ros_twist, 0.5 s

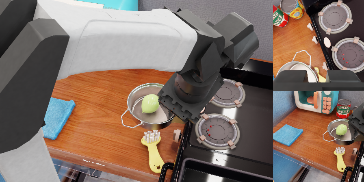R 262 -133 111, 45 11 -89, -32 -91 -27, 5. Camera -166 -204 659, 64 21 -74, 31 -95 0

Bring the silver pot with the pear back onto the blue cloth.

twist: {linear: {x: -0.004, y: 0.108, z: -0.007}, angular: {x: 0.00, y: 0.01, z: 0.26}}
gripper: {position: 0.000}
